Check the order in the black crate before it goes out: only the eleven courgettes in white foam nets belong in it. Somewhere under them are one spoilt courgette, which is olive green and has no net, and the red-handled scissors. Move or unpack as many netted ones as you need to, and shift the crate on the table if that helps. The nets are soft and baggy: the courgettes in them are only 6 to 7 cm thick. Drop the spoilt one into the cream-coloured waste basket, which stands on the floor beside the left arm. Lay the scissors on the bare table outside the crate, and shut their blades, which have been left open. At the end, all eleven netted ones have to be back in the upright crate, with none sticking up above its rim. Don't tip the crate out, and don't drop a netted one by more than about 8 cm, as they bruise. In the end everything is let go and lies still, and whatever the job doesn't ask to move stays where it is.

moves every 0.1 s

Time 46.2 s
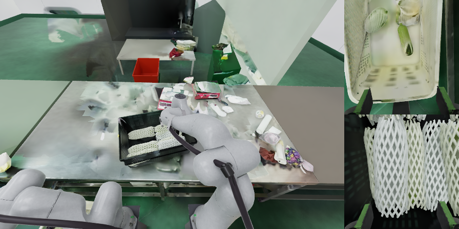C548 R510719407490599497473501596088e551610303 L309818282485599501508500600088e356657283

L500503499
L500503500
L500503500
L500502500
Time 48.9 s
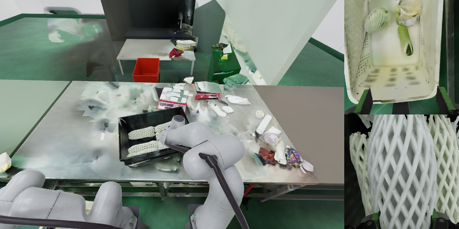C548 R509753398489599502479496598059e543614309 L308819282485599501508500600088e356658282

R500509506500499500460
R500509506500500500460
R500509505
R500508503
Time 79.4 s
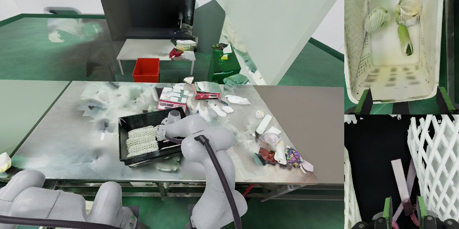C548 R503761419490599505483494598037e543625328 L309819282485599501508500600088e356657282

R500502498
R501502497
R501501497
R501500498
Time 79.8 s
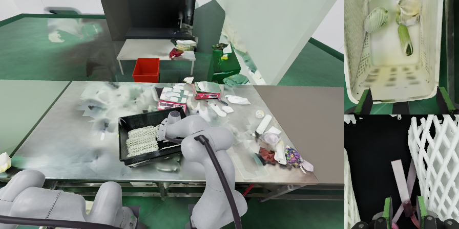C548 R503762418489599505483493598037e543625328 L309819282485599501508500600088e356657282

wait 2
R500498499
R500498499
R500499499
R500501500
R500504500
R500507500
R500513501
R500518502501501499500
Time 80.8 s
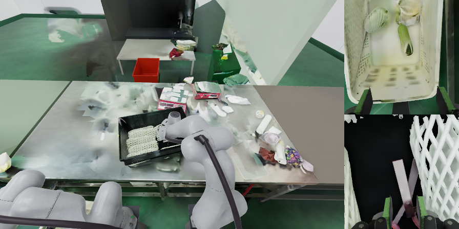C548 R503763418490599505483493598037e543626329 L309819282485599501508500600088e356657282

R499522504
R499524504
R498522505
R498519505
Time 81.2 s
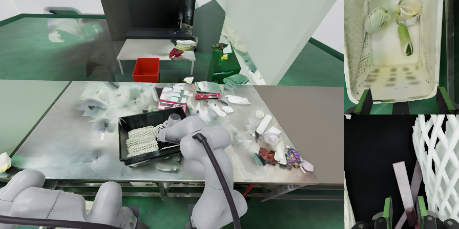C548 R504768418490599506483492598037e542628331 L309819282485599501508500600088e356657282

R497514506
R497510507
R497507507500501499463
R497506507500501499463
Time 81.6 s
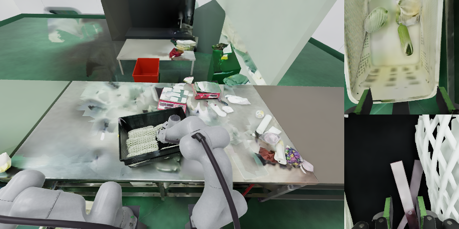C548 R504770418490599506483492598028e541629332 L309819282485599501508500600088e356657282

R497505507500501499464
R497505507500501499480
R497505507500501499485
R497505507500501499485
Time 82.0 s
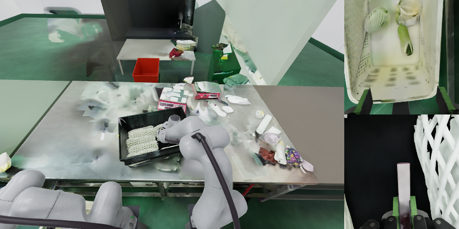C548 R504770418490599506484492598015e541629332 L309819282485599501508500600088e356657282

R497505506500501499485
R498505505
R499504503
R501503502
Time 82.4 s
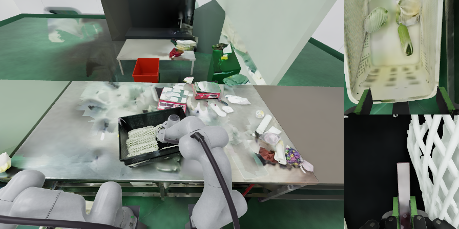C548 R502771419490599507485492599016e541630333 L309819282485599501508500600088e356657282

R503503500
R504500498
R504498497
R505491496
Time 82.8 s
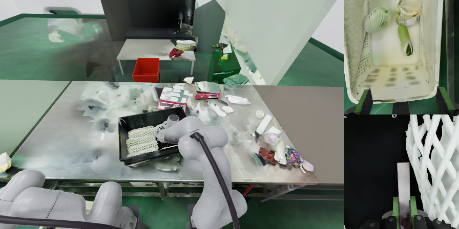C548 R502771420490599507484492598015e540630333 L309819282485599501508500600088e356657282

R505483494
R506469492
R507454490
R508437487
R510424484
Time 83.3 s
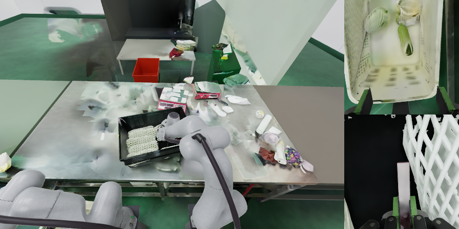C548 R503763420491599506484492598015e542627329 L309819282485599501508500600088e356657282

R512420481
R513421477
R514432476
R513442476
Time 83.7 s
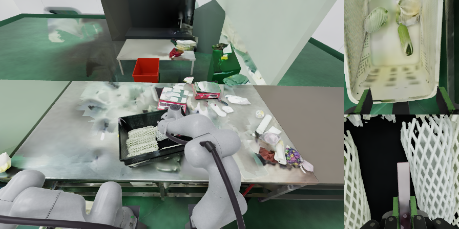C548 R504744419490599506485492598015e546619320 L309819282485599501508500600088e356657282

R512458478
R511469481
R510480483
R509486485
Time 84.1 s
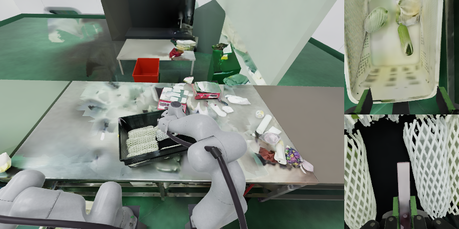C548 R505737418490599507485492598015e548616315 L309819282485599501508500600088e356657282

R509489486
R509489486
R508489486
R508489487
R507488488
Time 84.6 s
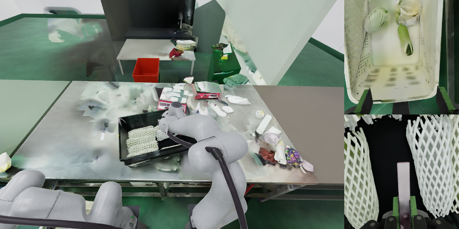C548 R506736416491599506485493599015e548615314 L309819282485599501508500600088e356657282

R505489491
R502492494
R499496497
R498500500
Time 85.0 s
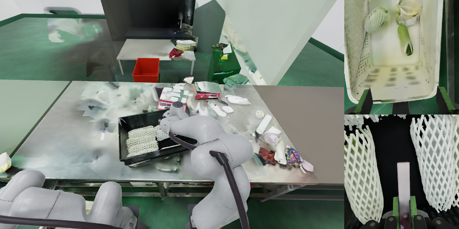C548 R508733413491599507485492599015e550613310 L309819282485599501508500600088e356657282

R498503503
R499503504
R499503504
R499503504
R499503504
R498503504
R498503504
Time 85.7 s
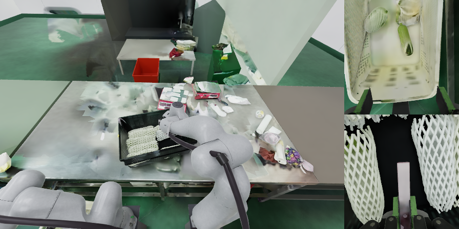C548 R508734413491599506485493599015e550613310 L309819282485599501508500600088e356657282

R498502504
R498500505
R498499505
R499499504
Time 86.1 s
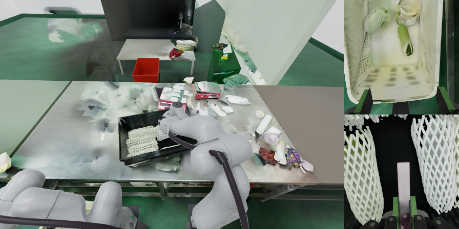C548 R507734414491599506485493599015e550613311 L309819282485599501508500600088e356657282

R499499503
hold
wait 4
R500495499
R500490498
